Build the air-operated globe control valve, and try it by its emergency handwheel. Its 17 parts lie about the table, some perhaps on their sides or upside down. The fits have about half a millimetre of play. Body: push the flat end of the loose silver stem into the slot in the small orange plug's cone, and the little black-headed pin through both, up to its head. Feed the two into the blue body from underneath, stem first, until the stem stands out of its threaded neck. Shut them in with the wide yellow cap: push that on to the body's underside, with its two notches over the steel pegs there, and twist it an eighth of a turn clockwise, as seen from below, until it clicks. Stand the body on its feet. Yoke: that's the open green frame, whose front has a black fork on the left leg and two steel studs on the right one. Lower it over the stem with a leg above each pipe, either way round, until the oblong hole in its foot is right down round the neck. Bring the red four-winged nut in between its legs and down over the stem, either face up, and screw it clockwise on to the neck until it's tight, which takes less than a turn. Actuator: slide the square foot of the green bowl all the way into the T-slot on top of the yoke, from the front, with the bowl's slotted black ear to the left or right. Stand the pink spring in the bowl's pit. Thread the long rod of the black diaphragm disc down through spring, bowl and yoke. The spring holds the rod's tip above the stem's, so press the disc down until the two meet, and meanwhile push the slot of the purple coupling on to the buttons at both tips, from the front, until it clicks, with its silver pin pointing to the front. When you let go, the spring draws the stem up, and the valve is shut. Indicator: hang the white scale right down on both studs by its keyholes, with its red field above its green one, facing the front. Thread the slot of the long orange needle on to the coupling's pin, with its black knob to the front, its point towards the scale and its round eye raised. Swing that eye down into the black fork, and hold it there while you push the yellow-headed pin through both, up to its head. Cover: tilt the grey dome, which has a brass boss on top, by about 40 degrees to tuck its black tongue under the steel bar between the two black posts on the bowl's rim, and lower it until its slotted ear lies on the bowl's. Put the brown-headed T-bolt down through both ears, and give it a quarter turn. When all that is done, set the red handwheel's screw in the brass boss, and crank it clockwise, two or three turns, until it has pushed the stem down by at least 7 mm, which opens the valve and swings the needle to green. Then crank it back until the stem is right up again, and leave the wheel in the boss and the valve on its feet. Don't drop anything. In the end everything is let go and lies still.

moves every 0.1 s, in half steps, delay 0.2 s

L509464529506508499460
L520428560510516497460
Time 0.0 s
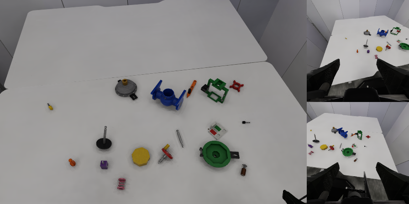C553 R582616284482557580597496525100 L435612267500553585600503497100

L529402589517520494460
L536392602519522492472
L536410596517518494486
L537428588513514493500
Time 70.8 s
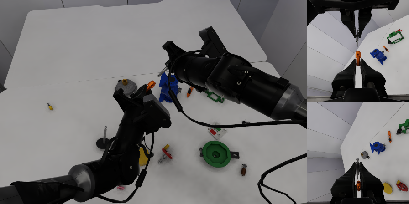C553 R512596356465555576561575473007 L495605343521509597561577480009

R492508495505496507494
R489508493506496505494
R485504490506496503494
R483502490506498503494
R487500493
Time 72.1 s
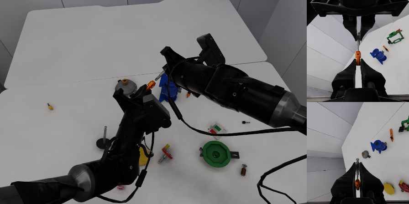C553 R510598355463553577559577475007 L495605343521509597561577480009

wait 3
R498500498498500498494
R496502498496500496494
R496502498
R496504498494502497494
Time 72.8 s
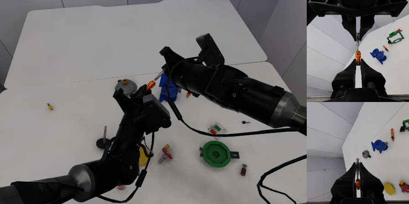C553 R509598355463552577559577477007 L495605343521509597561577480009

R496508498494502497494
R496510496
R496512496
R496512498
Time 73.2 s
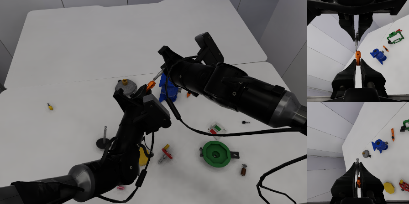C553 R509597354463553576560577477007 L495605343521509597561577480009

R494512495
R492514495
R492512495
R492512495
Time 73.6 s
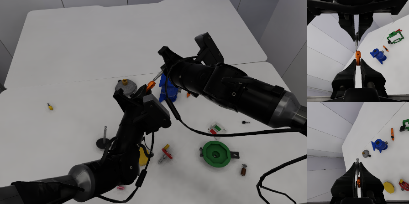C553 R509597354463553576560577476007 L495606343521509597561577480009

R492514495
R492512495
R492512495
R492512495
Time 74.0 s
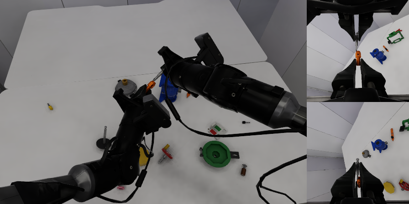C553 R509597354463553577560577476007 L495606343521510597561576480009

R492510495
R494508495
R494506497
R494506497 L500496500
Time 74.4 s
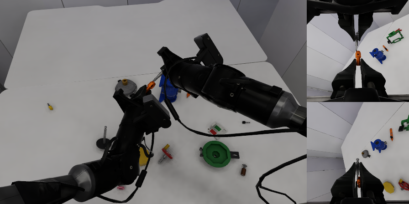C553 R509598354464554576560576475007 L495606343520510597561576479009

R494506497 L500496500
R496504496 L500496500
R496504496 L502494500
R496502498 L502494500
R502504500494500497494 L502494500
R506504505490502495494 L500494500
R509504507488504495494 L500494500
R513504511488504495494 L502496500
R517502514492504497494 L502496500
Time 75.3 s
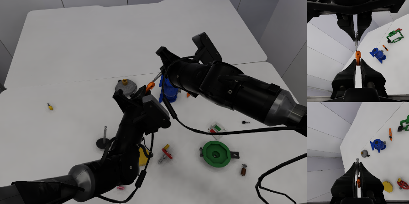C553 R508598354465556575562574473007 L494606343520510597561576479009

R520498516494504497494 L502496498
R521498514 L502496498
R521498514 L502496500
R521500512
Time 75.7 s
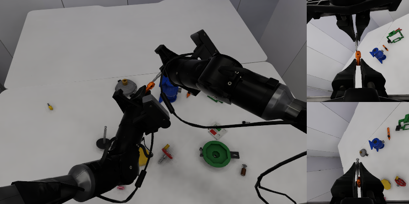C553 R508598354466560572563572470007 L494606343520510597561576479009

R519500512
R519500512
R519500512
R517498510
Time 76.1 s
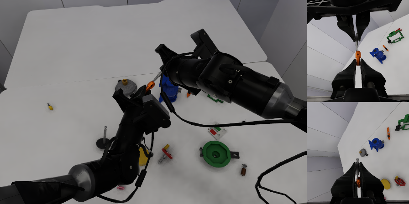C553 R508598355466560572563571470007 L495606343520510597561577480009

R513498509
R511496507
R506494505 L498506498
R504492502 L496508498
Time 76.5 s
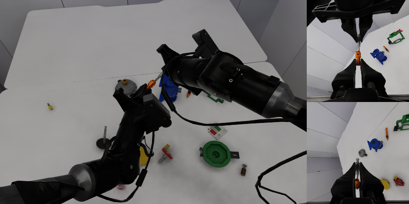C553 R510599355468562572563571468007 L495605343521508597561577480009

R504492502 L496508498
R502492502 L496508500
R502492502 L496510500
R500492502 L496508500
R500492502 L496508500
R500494500 L498508500
L498506500
L498506500
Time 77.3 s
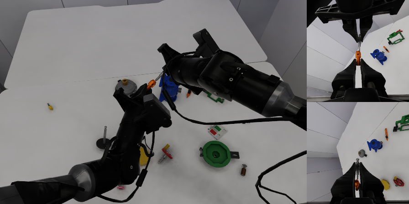C553 R510599355468561572563571468007 L495605343521508597561577480009

L498504500
hold
hold
hold
hold
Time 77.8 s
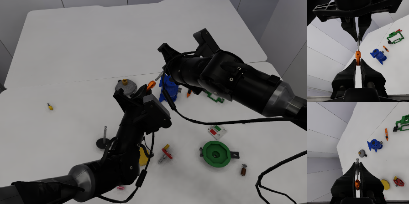C553 R510599355468561572563571468007 L495605343521509597561577480009

hold
R500496500502498500493
R498494498
R500492500504500500494
R502494502
R504496504
R506496505
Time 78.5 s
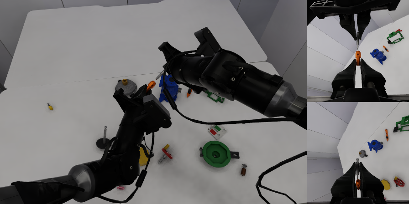C553 R510598356468560573562572469007 L495605343521509597561577480009

R504498504
hold
hold
hold
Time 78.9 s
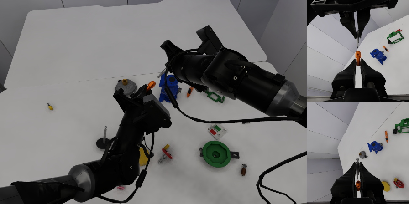C553 R512597356468560574563571469007 L495605343521509597561577480009

hold
R494502497504496504494
R492504495509496507494
R491506491507498507494
R489508491
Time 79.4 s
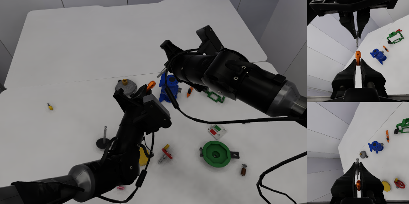C553 R511597356467558574562573471007 L495605343521509597561577480009

R487506491
R489506491
R491506493
R494506495
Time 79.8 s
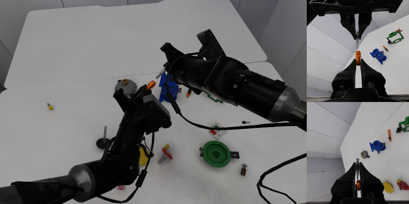C553 R510597356465556576560575472007 L495605343521509597561577480009

R494506495
R494506495
R494506495
R496506496
R498506498
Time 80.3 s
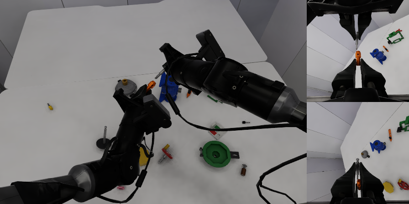C553 R510597355465555576560575473007 L495605343521509597561577480009

R500504498
hold
hold
hold
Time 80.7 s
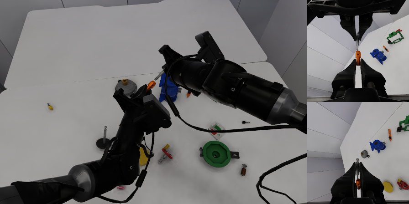C553 R510598355465556576560575473007 L495605343521509597561577480009

hold
R498500500502498500493
R498502500504496502494
R496502498
R496500498
R496498498
R496498496
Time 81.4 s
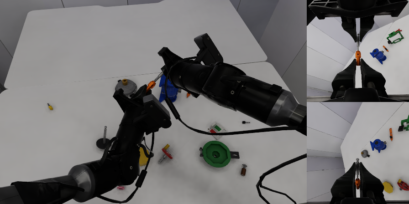C553 R509599355464554576560576475007 L495606343521509597561577480009

R495500493
R493502493
R493502491
R491502491
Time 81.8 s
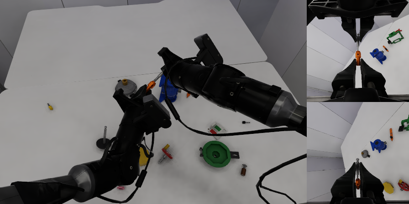C553 R509599354464554576560576475007 L495606343521510597561577480009

R491502491
R491502491
R491502491
R493502491
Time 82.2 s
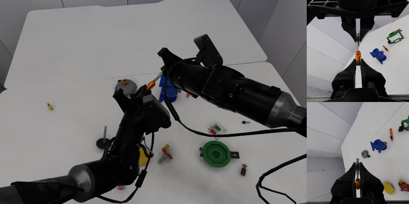C553 R509599354464554577560576475007 L495606343521510597561576480009

R493502491
R493502491
R493502491
R493502493
R493502493
R494502495
R494502495
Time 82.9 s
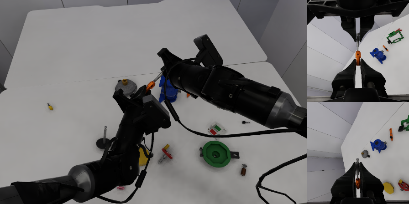C553 R509599354464554577560576475007 L495606343520510597561577479009

R496502498498498500494
R498502498496500500494
R500502500494500497494
R502500502492502497494
R502502504498500500493
R501504506502496504494
R499502508509494511494
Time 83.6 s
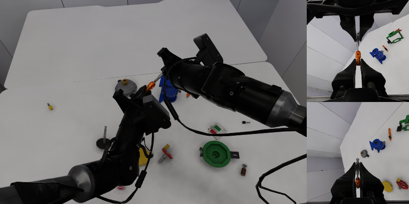C553 R509599354465556575561574473007 L495606343521510597561576479009

R497502508514490516494
R495500508511494511494
R495498506506498505494
R500498502495502493494
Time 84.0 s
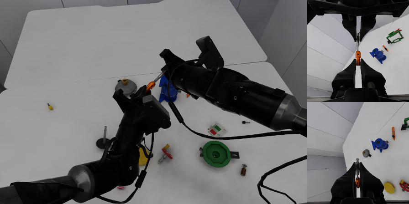C553 R509599354460551576558579478007 L495606343521510597561576479009

R502498500487506489494
R502502498482510484494
R502506496480510482494
R500508498480510482493
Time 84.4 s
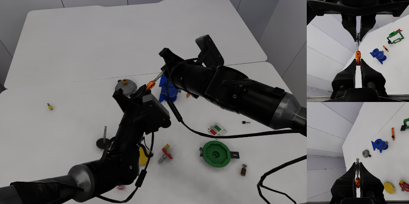C553 R509598354463553576560576475007 L495605343521510597561576480009

R500510500480508484493
R498510502485506488493
R498510504489504493494
R496510504494502497494
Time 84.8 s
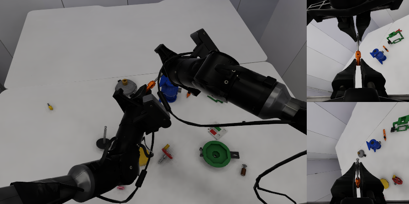C553 R509598354473564572565567464007 L495605343521509597561576480009

R493508505498500500494
R494506503503496506494
R492502503509494511493
R492504501509494511493
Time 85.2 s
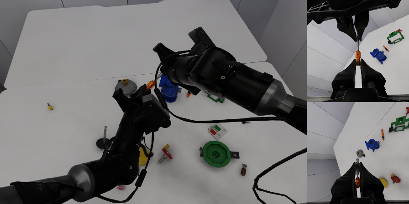C553 R509598354473565571565567464007 L494605343520510597561576480009

R492504499509494509494
R492506497507494509494
R492508495505496509494
R492508495501496506494
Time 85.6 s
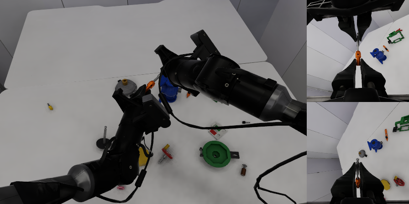C553 R509598354469559574563571470007 L494606343520510597561576480009

R492506495
R492506497
R492506497
R492506497
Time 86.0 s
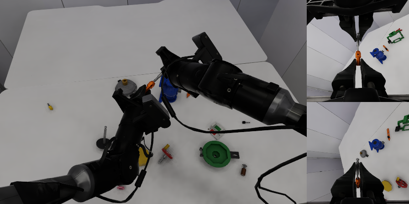C553 R509599354467557575562573471007 L494606343520510597561577480009

R492506497
R492506497
R492506497
R489508493
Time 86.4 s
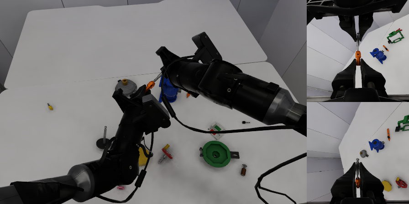C553 R509599354467557575562573471007 L494606343520510597561577480009

R485510490
R485512490
R483512488
R481510488
R481510488
R479510486
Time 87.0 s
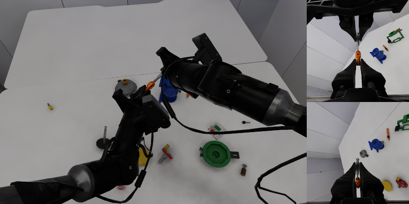C553 R509599354468557575561573471007 L494606343520510597561577479009

R477512486 L502496500
R476512483 L502496500
R476514483 L502496500
R474514481 L502496500
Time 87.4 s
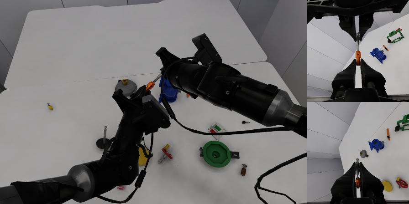C553 R509599354468557576561573471007 L494606343520510597561577479009

R472514481 L504496500
R474514481 L504496500
R474514481496494500494 L504496500
R474514481496494502494 L504496500
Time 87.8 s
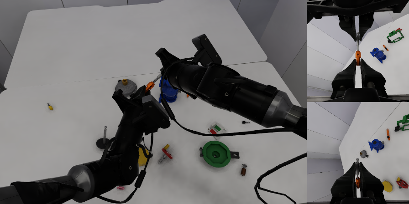C553 R509599354468557576561574471007 L494606343520510597561577479009

R474514483496494502494 L504496500
R474514483496494502494 L504496500
R474514483496494500494 L504496500
R474514483496494500494 L504496500
R474514483496494502494 L504494500
R477512486500492502494 L504494500
R481508488502492504494 L504494500
R485506490501490506494 L504494500
R488504495503490508494 L504494500
R490502497503490508494 L504494502
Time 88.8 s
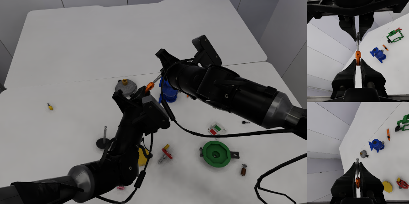C553 R509599353468556576561574472007 L494607343520510597561577479009

R494500499505490509494 L504492502
R498498502505490509494 L504492502
R502496504505492509494 L502494502
R505494507505494507494 L502492502
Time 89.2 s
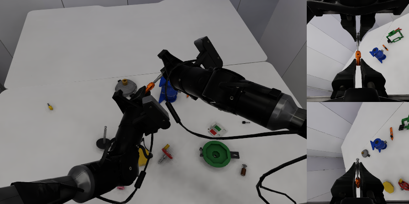C553 R509599353462552576559577476007 L494607343520510597561577479009

R507492509504496504494 L502492502
R511490511 L502494502
R515490514 L502496502
R513492513
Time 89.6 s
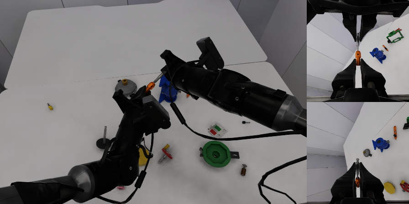C553 R509599354458550575557579479007 L495606343520510597561577479009

R513494511
R511494511
R511494511
R511494511
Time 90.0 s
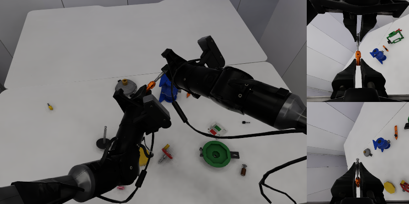C553 R509599354457550575557579480007 L495606343521510597561577480009

R511494511
R511494509
R509494509
R509496509
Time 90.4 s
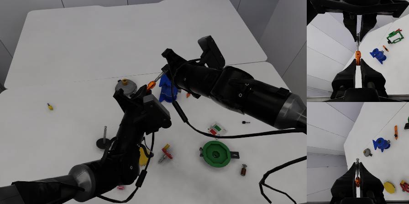C553 R509599354457550575557579480007 L495606343521510597561577480009

R507496507
R505496507
R506498505
R506498505
R504500502
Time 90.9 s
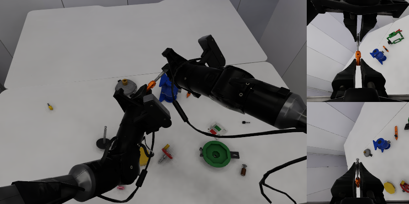C553 R509598354457550575557579480007 L495605343521509597561576480009

hold
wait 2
R498498500
R498498498
R496498498500502496494
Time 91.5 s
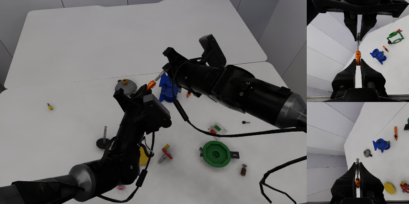C553 R510598355457550575557580480007 L495605343521509597561576480009

R494500495
R494502495
R493508493
R493510491
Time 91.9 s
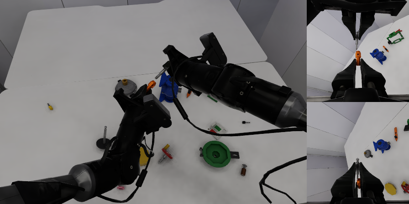C553 R510597355458549576556580479007 L495605343521509597561576480009

R493512493
R491512493
R493514491
R493514491496500496494
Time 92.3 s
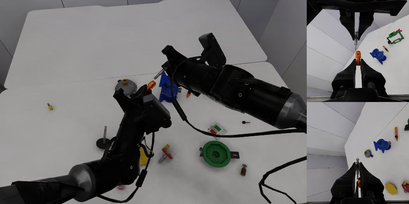C553 R509596354458549576556580480007 L495606343521509597561576480009

R493516493496500496494
R493516493497500494494
R494514495
R496514496
